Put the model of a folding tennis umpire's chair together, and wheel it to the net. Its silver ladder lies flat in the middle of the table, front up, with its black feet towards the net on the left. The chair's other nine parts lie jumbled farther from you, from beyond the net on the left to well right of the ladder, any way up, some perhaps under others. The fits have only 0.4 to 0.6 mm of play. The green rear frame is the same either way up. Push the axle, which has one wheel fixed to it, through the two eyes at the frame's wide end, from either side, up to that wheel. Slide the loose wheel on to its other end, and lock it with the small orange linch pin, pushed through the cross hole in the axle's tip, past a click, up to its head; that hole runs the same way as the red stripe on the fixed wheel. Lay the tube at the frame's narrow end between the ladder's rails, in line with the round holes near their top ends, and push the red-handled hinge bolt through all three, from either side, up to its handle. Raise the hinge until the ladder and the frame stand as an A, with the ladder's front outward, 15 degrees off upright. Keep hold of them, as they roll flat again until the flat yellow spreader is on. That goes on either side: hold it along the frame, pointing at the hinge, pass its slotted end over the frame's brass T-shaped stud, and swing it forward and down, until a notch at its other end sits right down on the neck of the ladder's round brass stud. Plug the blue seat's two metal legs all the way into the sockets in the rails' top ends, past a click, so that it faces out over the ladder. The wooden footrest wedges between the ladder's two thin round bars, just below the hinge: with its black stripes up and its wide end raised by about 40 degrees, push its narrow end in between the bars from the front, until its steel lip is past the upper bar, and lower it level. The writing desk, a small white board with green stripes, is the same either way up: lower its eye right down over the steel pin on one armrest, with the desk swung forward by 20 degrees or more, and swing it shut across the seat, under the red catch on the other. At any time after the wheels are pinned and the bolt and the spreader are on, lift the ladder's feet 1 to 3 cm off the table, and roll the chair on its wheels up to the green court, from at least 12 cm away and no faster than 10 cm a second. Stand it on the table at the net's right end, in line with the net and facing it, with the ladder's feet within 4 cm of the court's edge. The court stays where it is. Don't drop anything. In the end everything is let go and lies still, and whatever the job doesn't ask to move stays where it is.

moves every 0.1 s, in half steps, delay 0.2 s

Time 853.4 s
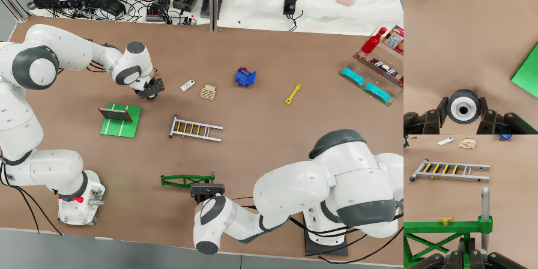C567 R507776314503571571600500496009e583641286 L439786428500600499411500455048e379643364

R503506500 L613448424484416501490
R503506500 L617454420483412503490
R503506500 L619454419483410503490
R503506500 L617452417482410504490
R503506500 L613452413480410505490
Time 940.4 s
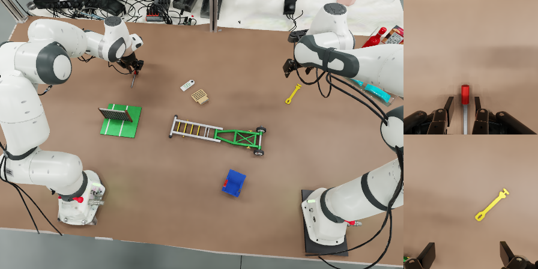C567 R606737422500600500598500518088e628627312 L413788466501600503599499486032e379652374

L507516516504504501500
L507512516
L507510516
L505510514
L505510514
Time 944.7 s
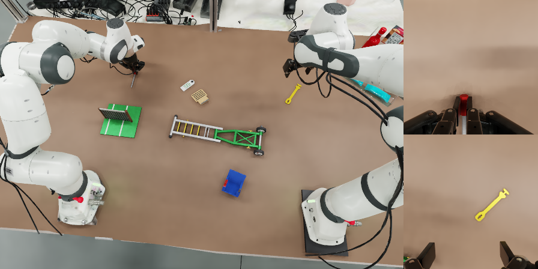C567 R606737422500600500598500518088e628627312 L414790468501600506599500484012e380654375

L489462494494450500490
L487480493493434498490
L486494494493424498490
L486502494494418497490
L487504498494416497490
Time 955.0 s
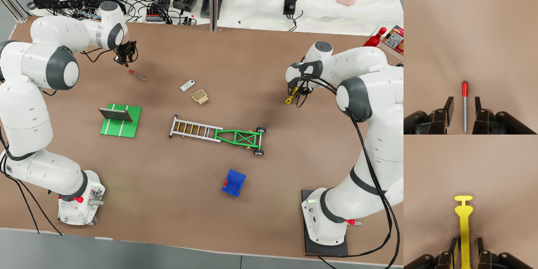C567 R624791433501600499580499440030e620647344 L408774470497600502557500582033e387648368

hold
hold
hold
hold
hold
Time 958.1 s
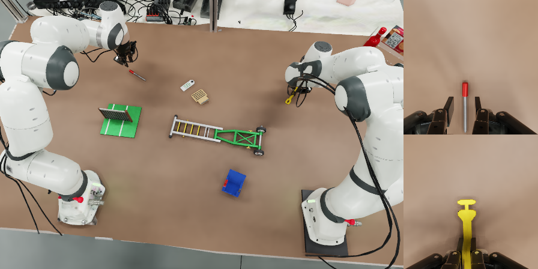C567 R624792434501600500580499440011e620648345 L408774470496600502556500583033e387648368

R500454503
R465442504500488500490
R429436504500476500490
R387450501500460497490
R357468496500450497490
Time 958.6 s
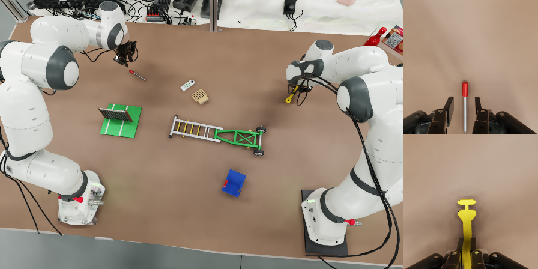C567 R622788434499600500581500442012e620646343 L408774470496600502556500583033e387648368

R343484490499446496490
R343492490499444496490
R347494489500444494490
R352494490500444494490
R353496486500444494490
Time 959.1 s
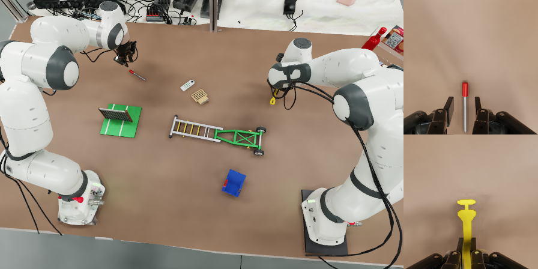C567 R594783430498600500595502468012e614644339 L408774470496600502556500583033e387648368

R352498482500444494490
R353502478501446496490
R353506472503446494490e459524506
R356508466503446494490
R356508461503446494490
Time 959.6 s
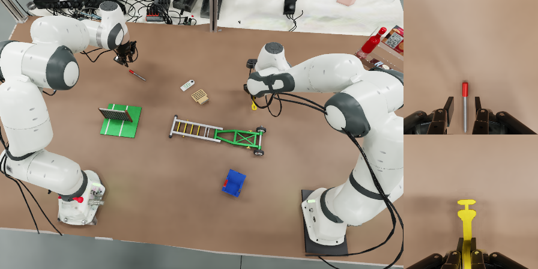C567 R565781422498600500600502502012e606644336 L408774470496600502556500583033e387648368

R359508455501446496490
R361506451501446496490
R362506444501446496490
R365508441503446494490
R368508433503448494490
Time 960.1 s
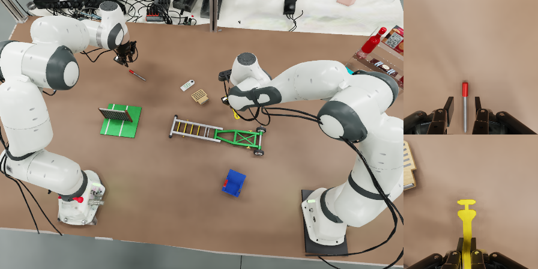C567 R538781408498600499593503536012e600646333 L408774470496600502556500583033e387648368

R370510428503448494490
R373510423503448494490
R376508420503448497490
R380508416503448497490
R384508412503448497490
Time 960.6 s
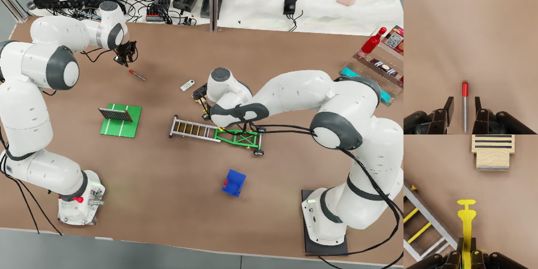C567 R514781389498600499576502564012e593648329 L408774470496600502556500583033e387648368

R390508406504448496490
R391510402504450496490
R396510398504450496490
R399510395504450499490
R408518402504454499490
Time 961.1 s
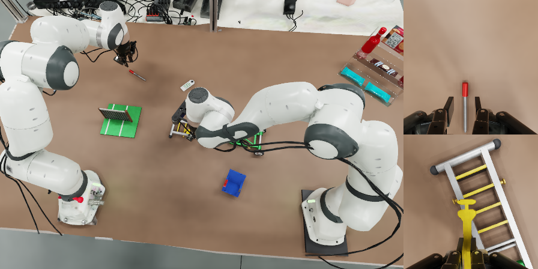C567 R494781366498600498551502586012e586650325 L408774470496600502556500583033e387648368

R417526408504456499490
R441540448503470497490
R461552485503484497490
R474552514504494499490
R480548528
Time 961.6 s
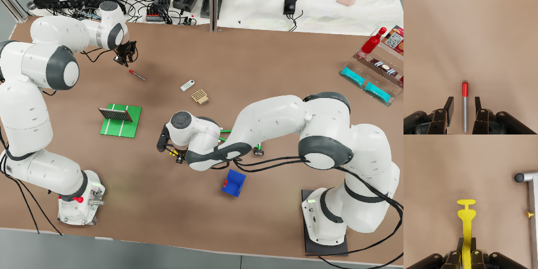C567 R481783344498600498527502596012e580653320 L408774470496600502556500583033e387648368

R478534529
R475522526506498503490
R474514525506498503490
R474510525506498503490
R474510525506500503490
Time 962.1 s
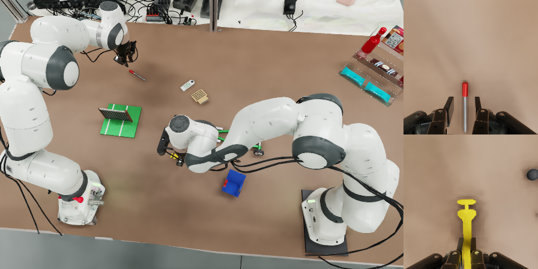C567 R482789344500600497526503597012e577656321 L408774470496600502556500583033e387648368

R476512524506500503490
R480512519
R484510512
R490506507
R494502500
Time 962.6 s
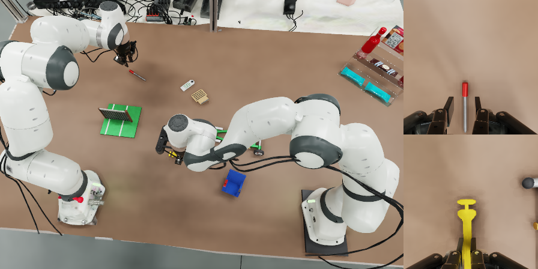C567 R480789347499600499525501597012e577657322 L408774470496600502556500583033e387648368

hold
R500496497
R503496497
R506496500
R506496500
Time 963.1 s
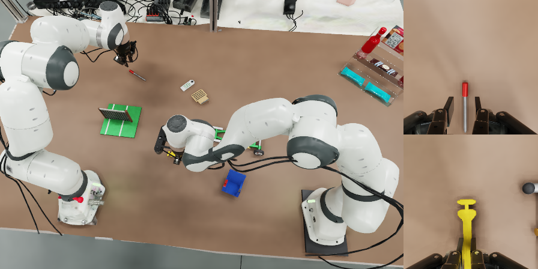C567 R478790347499600500525501597012e575659322 L408774470496600502556500583033e387648368

R506496500
R506496500
R504496499
R504496499
R504496499
R504496499
R504496499
R504498499
R507500499
R507500499
R506500497
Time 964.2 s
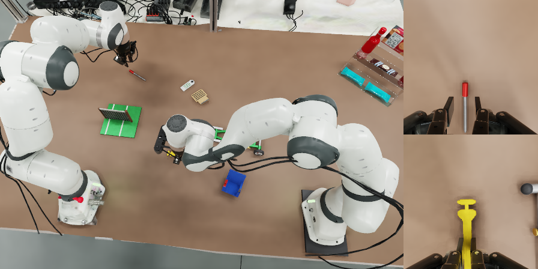C567 R478790347499600500525500597012e576659322 L408774470496600502556500583033e387648368

hold
hold
hold
hold
hold
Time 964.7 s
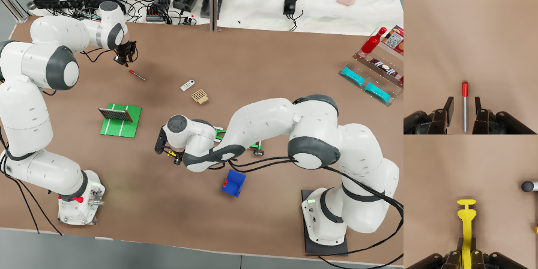C567 R479790347499600500525500597012e576658322 L408774470496600502556500583033e387648368

R499500501500500500518 L497500500497524497500
R499500501500500500518 L496500501494550494500
R499500501500500500518 L494500503493570490500
R500502500500500500510 L493500507492580489500
R500502500 L494498511493584487500
L497498514495584486500
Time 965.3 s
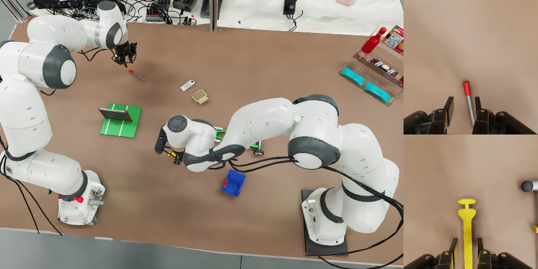C567 R479790347499600500525500597029e576658322 L408774469499600500573501568033e385648368

R497472500 L501502516496586484500
R497444500 L503506517497586483500
R510410507499508499500 L504510518497586483500
R527386513494516497500 L504512521498586480500
R566412534487538493500 L505516523499586479500
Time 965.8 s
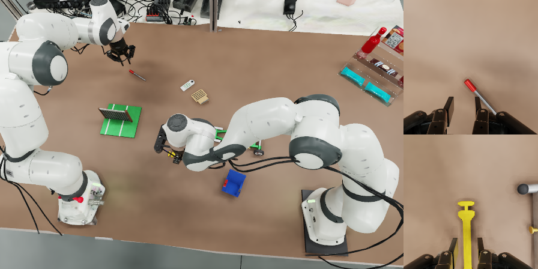C567 R478786348498600501526500597030e577657322 L405772468505600496598496522033e378648370

R598448550480560488500 L504518524500584477500
R623484559478574485500 L504518524500584477500
R633506560475580485500 L505518523502584476500
R632512553475582485500 L507518524503584475500
R628508543475582485500 L507518524505584473500
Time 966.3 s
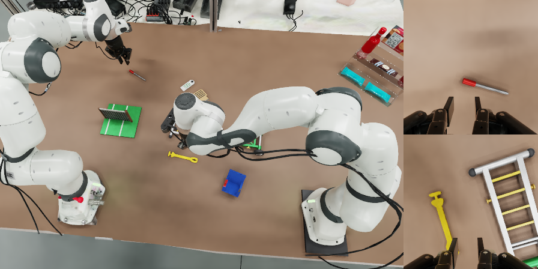C567 R490774359501600495553503585030e586648322 L404772469512599491594486469033e373650372

R625502532476584484500 L505518523506584472500
R621498525476584484500 L504518524508584473500
R620496518476584484500 L502518523509582472500
R617496512476582484500 L502518523509582472500
R614496506476582484500 L502518523510582470500
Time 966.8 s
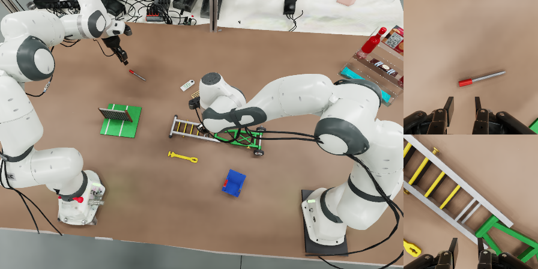C567 R513777370504598483587505550030e593645326 L403772470519597486567477430033e367652374

R612496501473582484500 L502520523512582469500
R599514488475576485500 L502520523513582468500
R585532476476568487500 L502520523513580468500
R550526471483546491500 L501520524515580466500
R519514473489526497500 L501520524518578466500
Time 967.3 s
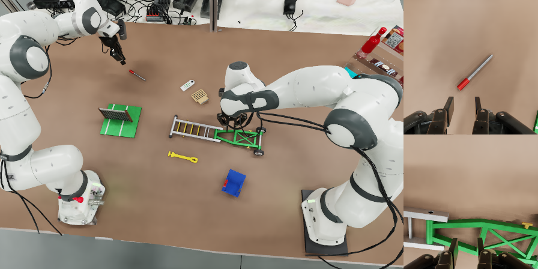C567 R538780376501595468600497495030e601642328 L402772471526595481514477404033e360657377

R492500480494512500500 L501520524519578465500
R479494487497506503500 L501520521519578465500
R479492490499504504500 L510538516516570468500
R479492490 L518556510515560469500
R483494491 L520554509509540478500
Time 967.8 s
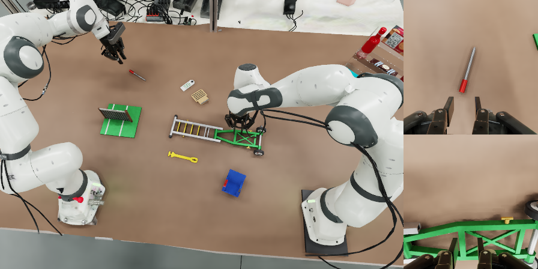C567 R545783374500593463598492481030e602641329 L401772472532592477463490407033e355662379

R489498494 L517544509505524485500
R494500497 L511530514502512490500
L507518516502506493500
L505514514500504494500
L504516513
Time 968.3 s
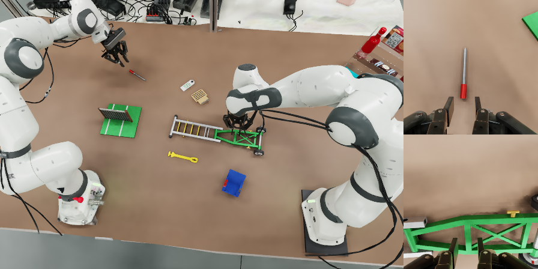C567 R542782372498593462598493479030e602641328 L403777471536590474445498417033e352668382

L504516510
L504516507
L504510504
L504504501
L504498501
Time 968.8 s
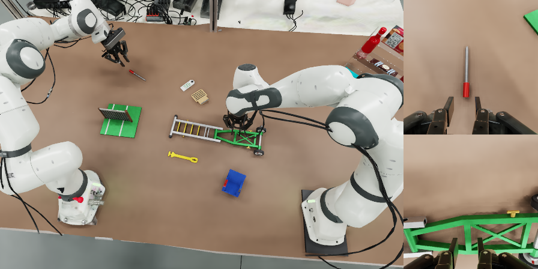C567 R542782372498593462598493479030e602641328 L403779473538589473443499418033e352670383

L500494500
L499496499
L496498499
L494498497
L496498496
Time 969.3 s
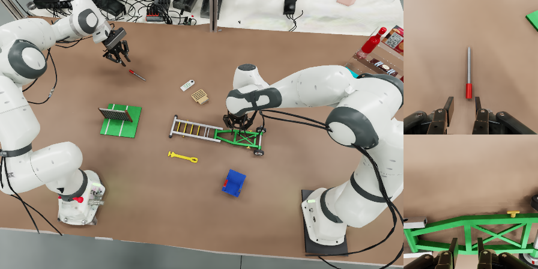C567 R542782373498593462598494479030e602641328 L404779474538589473443500418033e352672384

L496498496
L496498496
L496498496
L496498496
L496498496
L496498496
L497498497
L499500496
L500500494
L501502496
L501502496
hold
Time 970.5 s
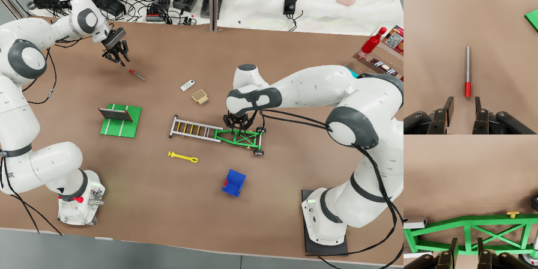C567 R543782373498593462598494480030e602641328 L403779473538589473443499418033e352671383

hold
hold
hold
hold
R500500500500500500490 L509518494
R500500500500500500490 L516534485
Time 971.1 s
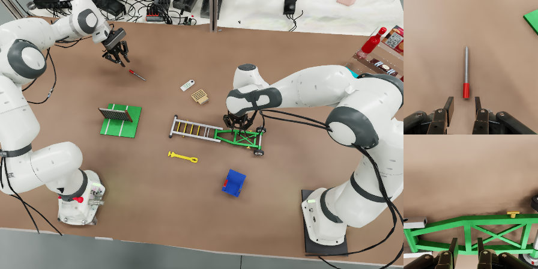C567 R543782373498593462598494480030e602641328 L403779473537589473443499418033e352671383

R500500500500500500492 L516534485
R500510497499498499500 L519538485
R500520494 L517536489
R501520496 L514530495
R501522496 L514530497
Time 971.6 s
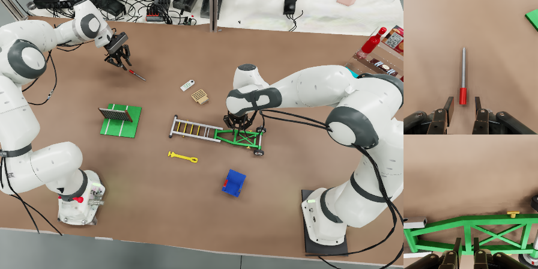C567 R543783372498593462598494480019e602641328 L405783470537589473443498418033e352671383

R500520497 L516528502
R500516497 L515526505
R499516496 L515526505
R499516496 L515526505
R499512496 L514522506
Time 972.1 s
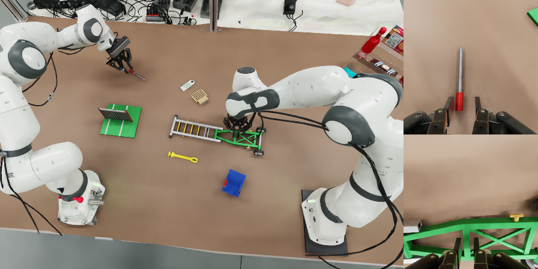C567 R543786371499592462598493480019e601643329 L406787468537589473443498418033e352671383

R497514494 L513520510
R497516494 L511516512
R497514494 L511514512
R497510497 L511514512
R499504499 L511514512
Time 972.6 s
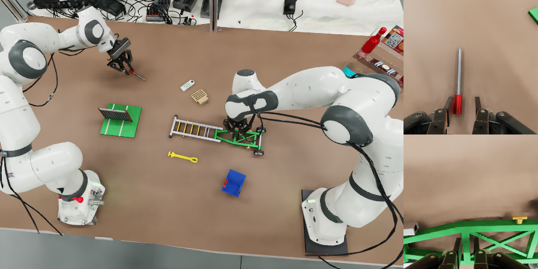C567 R543789370499592462598493480019e600643330 L407788467537589473443498418033e352671383

L510514510
L507510510
L504504510
L501500510
L500496508
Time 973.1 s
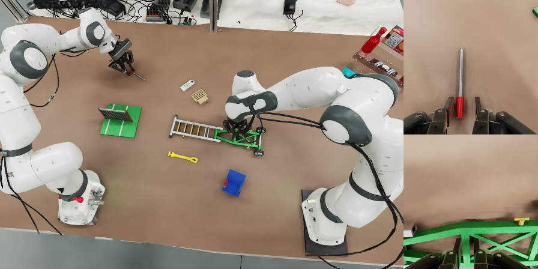C567 R543790370499592462598493480019e600644330 L408790467537589473443499418033e353672384

L501496504
L501496501
L501496496
L501498496
L500498494
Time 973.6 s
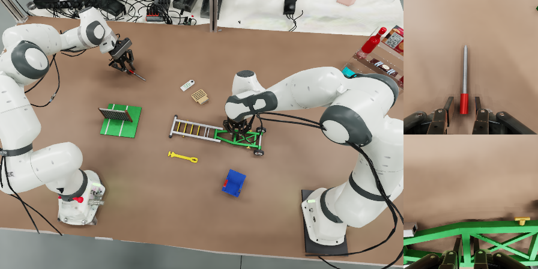C567 R543790370499592462598493480019e600644330 L408790469537589474444500417033e353673385

L500498494
L499498496
hold
hold
hold
hold
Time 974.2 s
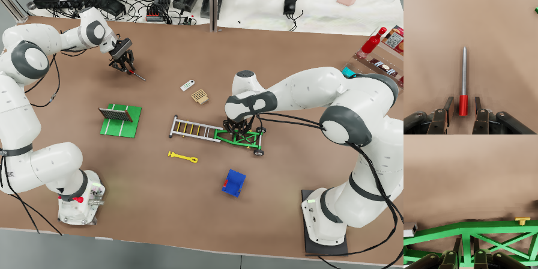C567 R543790370499592462598493481019e600644330 L408790469537589473443499418033e353673385

R500500500499498499481 L500498500501498499468
R500500500499498499481 L500500500501498499468
R500500500499498499483 L500500500501498499472
R500500500499500499489 L499500499501500499481
R500500500499500499489 L501500499501500499489
R500500500499500499489 L503502497501500499489
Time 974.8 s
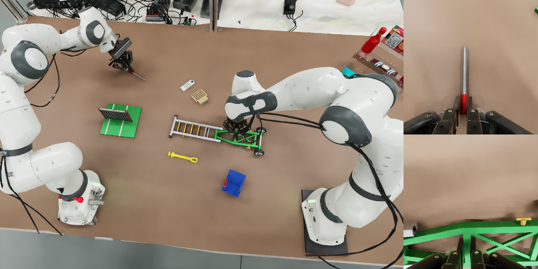C567 R543790370499592462598493481011e600644330 L408790469538589473443499418012e353673384

L503502497500500500489
hold
hold
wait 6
L499476499
L500452497
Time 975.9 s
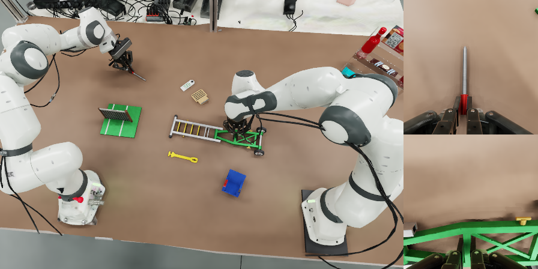C567 R543790370499592461598493481011e600644330 L408790469538589473444499417011e352673384

L520430469500488506490
L538412441501478510490
L563416401500464514490
L574426370500456520490
L576444349500450520490
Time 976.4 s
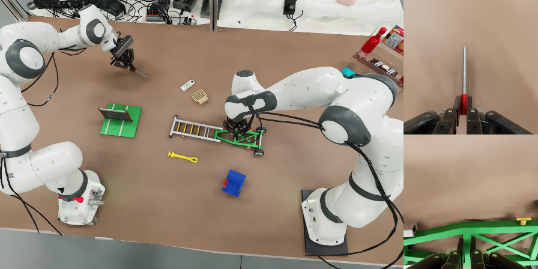C567 R543790370499592461598492481011e599644330 L414784467539589477449500414011e353667381

L572456339500446523490
L566464338501444521490
L566468344501442521490
L569470350504440518490
L572470356507440519490
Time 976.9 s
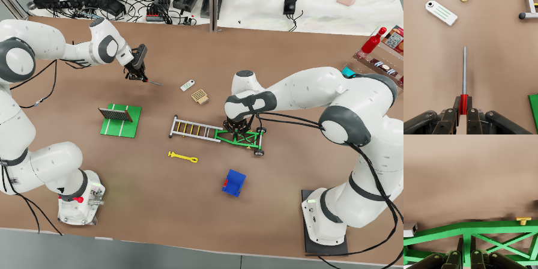C567 R543790370500592461598492481011e599644330 L433777443537592488478496403011e361646367

L573472360507440516490
L575472364508440514490
L577472370508440511490
L580472373510440510490
L577474387510442507490
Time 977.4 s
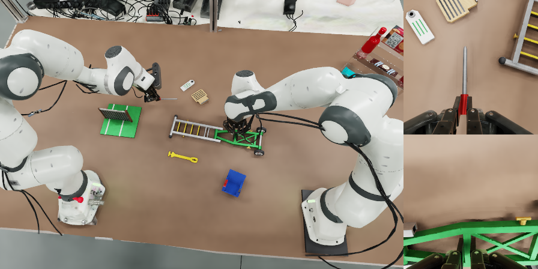C567 R543790370500592461598492481011e599644330 L451776415532595501514497401011e376634352

L555474422510456504490
L551476437510462502490
L539478457508468500490
L555482439508462500490
L563484430509460497490
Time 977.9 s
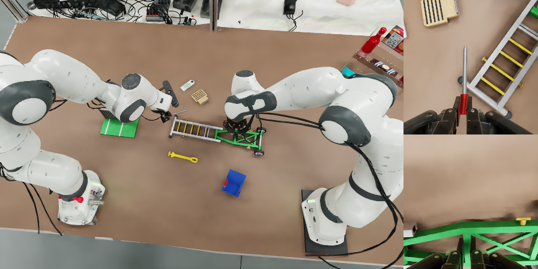C567 R543790370500592461598492481011e599644330 L464775394526596513542501409011e389630339

L566482430509462497490
L573482423510460496490
L569482436509462494490
L580482431511458495490
L567484454511464497490
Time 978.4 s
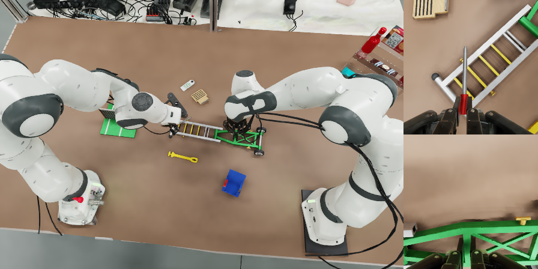C567 R543790370500592461598492481011e599644330 L472776380523595520559503419011e395629332

L582488446514460497490
L595492434517452495490
L610500418517446492490
L622508405519446490490
L628518402520446489490
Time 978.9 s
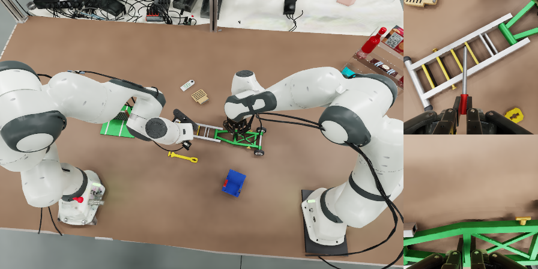C567 R543790370500592461598492481011e599644330 L483776363519594529578503437011e401630325

L630526399521446488490
L627540407520448486490
L623554414519450485490
L597560456514464489490
L572562494511476495490
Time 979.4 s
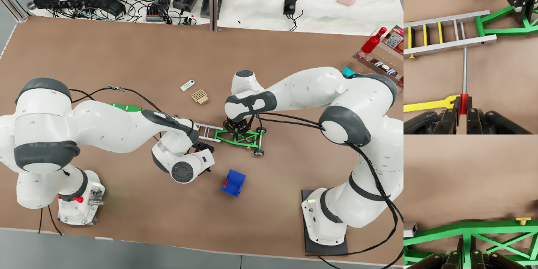C567 R543790370500592461598492481011e599644330 L500780340514590542594502465011e413635316

L553544529509486497490
L543522550507492499490e539534518
L539502546506494497490e522520517
L533498537506496497490
L529498525
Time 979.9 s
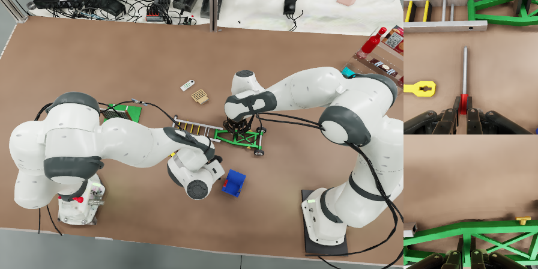C567 R543790370500592461598492481011e599644330 L507790335511588546597500476012e425643312

L527498513
L527498510
L525498509
L522498509
L517498509
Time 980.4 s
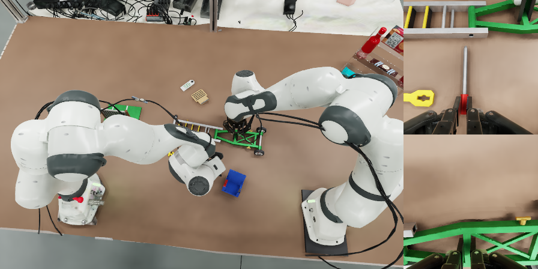C567 R543790370500592461598492481011e599644330 L509790339511588547597500478011e425644314

L510498504
L503498503
hold
hold
L496498501
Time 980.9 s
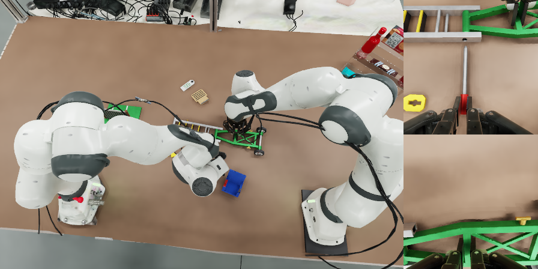C567 R543790370500592461598492481011e599644331 L512790340511587549598499478011e427645314

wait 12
R496500499
R494500497500504500490
R494500497
R494500497
R494500497
R494500497
R494500497
R494500497
R496500499
R496500499
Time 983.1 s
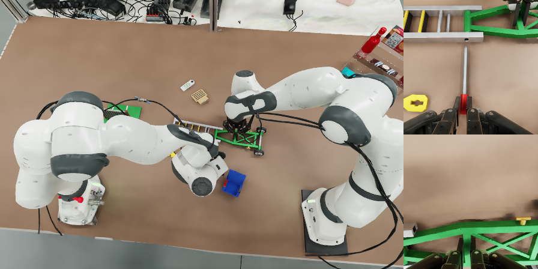C567 R542790370500592461598492480011e599644330 L511790340511587549598500478011e427645314

R496500499
R496500499
R496500499
R496500499
hold
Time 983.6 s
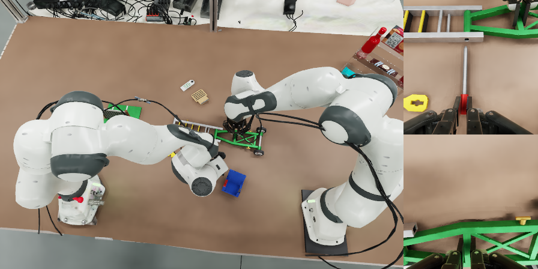C567 R542790370500592461597492479011e599644330 L511790340511587549598500478011e427645314

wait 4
L504502504
L504502510
L505502514
L505502514
L505502511
L507502507
